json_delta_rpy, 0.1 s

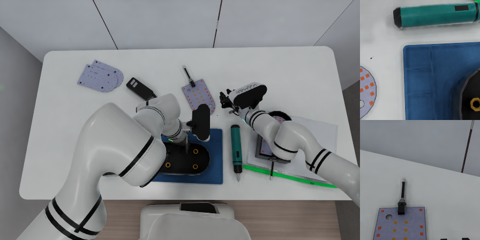R 488 -133 72, 67 32 -67, 43 -90 0, 20. L 311 3 52, -1 -20 -98, -100 2 1, 3. Camera 157 -2 852, 28 4 -96, 2 -100 -3

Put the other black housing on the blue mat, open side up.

{"right": {"grip": 0.33}, "left": {"position": {"x": 0.5, "y": 0.2, "z": 0.4}, "grip": 0.00}}
